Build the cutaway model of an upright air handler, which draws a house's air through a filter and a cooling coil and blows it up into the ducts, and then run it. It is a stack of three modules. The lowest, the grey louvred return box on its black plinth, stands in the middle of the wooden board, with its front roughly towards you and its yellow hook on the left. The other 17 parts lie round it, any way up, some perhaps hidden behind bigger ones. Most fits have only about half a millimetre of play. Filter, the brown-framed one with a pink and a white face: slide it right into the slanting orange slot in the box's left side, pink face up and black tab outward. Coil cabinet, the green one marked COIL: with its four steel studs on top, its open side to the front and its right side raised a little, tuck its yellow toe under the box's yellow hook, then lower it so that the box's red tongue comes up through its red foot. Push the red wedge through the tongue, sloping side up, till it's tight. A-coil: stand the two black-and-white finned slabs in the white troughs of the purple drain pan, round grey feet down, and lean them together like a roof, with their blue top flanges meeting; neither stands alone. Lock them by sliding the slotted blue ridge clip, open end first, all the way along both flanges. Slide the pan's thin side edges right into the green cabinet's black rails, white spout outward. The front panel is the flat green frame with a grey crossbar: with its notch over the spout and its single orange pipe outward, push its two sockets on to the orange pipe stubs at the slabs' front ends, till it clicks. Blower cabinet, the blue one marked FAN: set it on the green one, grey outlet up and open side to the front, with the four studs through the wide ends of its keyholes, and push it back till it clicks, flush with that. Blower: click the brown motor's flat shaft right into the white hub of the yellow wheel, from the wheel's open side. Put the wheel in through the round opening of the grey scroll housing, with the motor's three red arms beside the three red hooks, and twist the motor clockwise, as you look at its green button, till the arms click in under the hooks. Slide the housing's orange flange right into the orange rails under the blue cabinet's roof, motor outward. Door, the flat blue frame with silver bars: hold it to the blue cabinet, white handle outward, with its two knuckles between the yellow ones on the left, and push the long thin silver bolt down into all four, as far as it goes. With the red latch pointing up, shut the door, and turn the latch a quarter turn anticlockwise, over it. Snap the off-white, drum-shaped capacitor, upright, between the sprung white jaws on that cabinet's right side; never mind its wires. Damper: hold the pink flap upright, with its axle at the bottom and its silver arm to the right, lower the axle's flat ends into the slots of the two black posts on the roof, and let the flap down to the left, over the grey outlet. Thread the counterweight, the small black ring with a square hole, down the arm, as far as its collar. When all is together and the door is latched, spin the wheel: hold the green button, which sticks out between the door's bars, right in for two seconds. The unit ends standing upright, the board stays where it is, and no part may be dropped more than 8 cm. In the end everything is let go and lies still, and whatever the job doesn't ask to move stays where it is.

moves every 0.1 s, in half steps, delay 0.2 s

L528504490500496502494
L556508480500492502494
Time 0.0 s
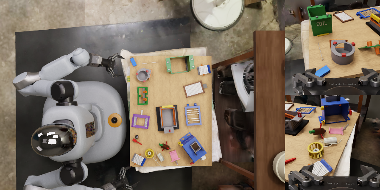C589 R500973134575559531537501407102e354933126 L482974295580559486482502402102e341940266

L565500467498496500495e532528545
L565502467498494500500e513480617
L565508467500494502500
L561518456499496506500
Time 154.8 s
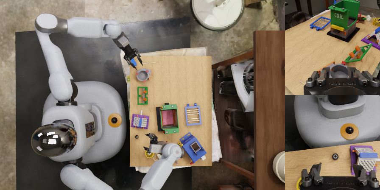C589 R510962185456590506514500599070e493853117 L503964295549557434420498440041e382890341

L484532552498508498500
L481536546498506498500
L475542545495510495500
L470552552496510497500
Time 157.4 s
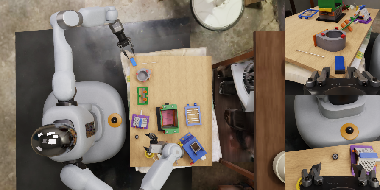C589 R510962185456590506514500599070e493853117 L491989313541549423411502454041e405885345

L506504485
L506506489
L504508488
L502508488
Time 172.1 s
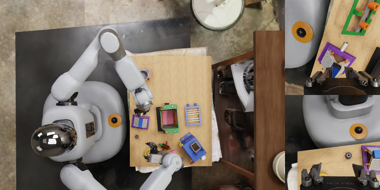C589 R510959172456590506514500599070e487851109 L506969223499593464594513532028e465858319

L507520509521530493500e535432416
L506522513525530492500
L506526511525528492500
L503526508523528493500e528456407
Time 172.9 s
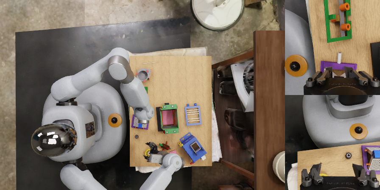C589 R510959172456590506514500599070e487851109 L507978224498600492600501494028e478842290

L501514504507506497500e506486462
L505510507507506497500
L503510505506506499500
L504510503506504499500
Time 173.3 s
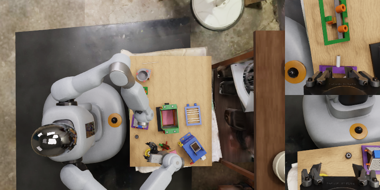C589 R510959172456590506514500599070e487851109 L507981225500600496599500489028e479840283

L504510503504504499500
L503506505
L503502505
hold
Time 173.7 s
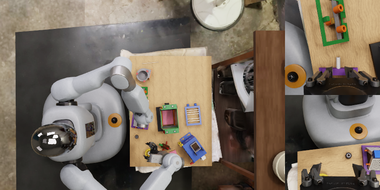C589 R510959172456590506514500599070e487851109 L507983225500600499599500486028e481840280

hold
L502518502
L502532500
L498536502
L500528502
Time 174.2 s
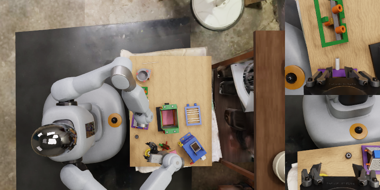C589 R510959172456590506514500599070e487851109 L508985225501600499599499486028e481842280

L502518502
L502514500
L502514498
L500514500
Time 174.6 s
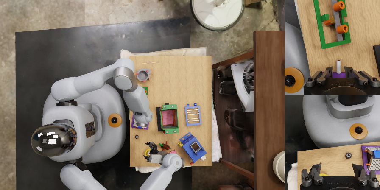C589 R510959172456590506514500599070e487851109 L507990226500600499599500486028e484845280

L502514500
L502512500
L502512500
L502510500
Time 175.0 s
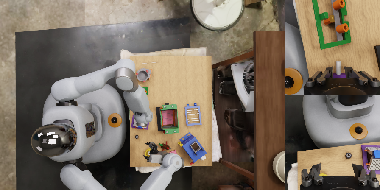C589 R510959172456590506514500599070e487851109 L507992225500600499599500486028e485847279

L502506500502500500472
L502502500500500500472
L500500502500500500483e501506508
L500500502500500500490
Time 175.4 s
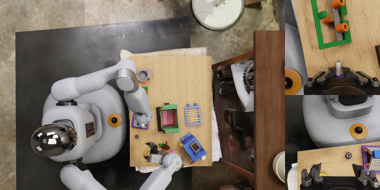C589 R510959172456590506514500599070e487851109 L508994225500600500599500486014e486849279

L500500500500498500490
L500500500500498500490
hold
hold
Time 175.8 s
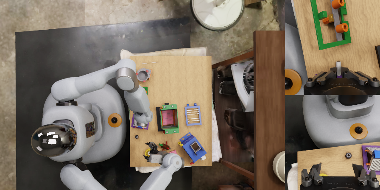C589 R510959172456590506514500599070e487851109 L508994225500600500599500486011e485849279

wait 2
R522486515503504496500 L500478500
R546474529505508491500 L500456500
R552470532506508489500 L503450496
R552468532508510489500 L503456494500490498490
R556466534508510487500 L499460494500480500490
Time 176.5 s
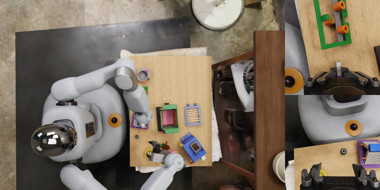C589 R515957176459591509517497598070e488850111 L507989226500600500599500487011e484846280

R560462535506510487500 L501460490498478500490
R537474524503506490500e502504500 L505474493498486498490e486470484
R539476524505506491500e502506498 L503482492500486498490e490470474
R548472529507510491500 L502484498502482498490
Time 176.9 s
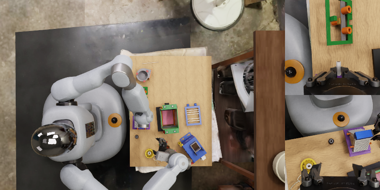C589 R525950182467593516523492597070e488848112 L507982225500600500600500500011e481842282

R560466535508512487500 L503482496500478498490
R537476524505506491500 L501486494500486500490e491476480
R537474522503506490500 L501486494500486500490e488470470
R548470529506508489500 L505486497500480498490
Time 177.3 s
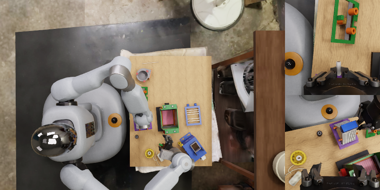C589 R534946188475594522529486595070e489848113 L507980224500600500599500514011e480839280

R559462537508510487500e509504509 L507484497500478498490
R539476522503506492500e506508503 L501490496500488500490e491482480
R535478523505506493500 L503490494500486498490e490478474
R546474531506508489500 L504490499502480498490
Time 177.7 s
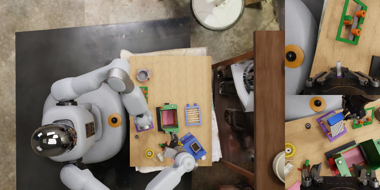C589 R543940193483595527533480592070e490848115 L506977223499600500596501527011e478835277

R558464535506510487500 L505488497500478500490
R537474522503506492500 L503492496500486500490
R515488508 L505490495500480498490e492486483
R502496500 L503488490500470498490e493484481
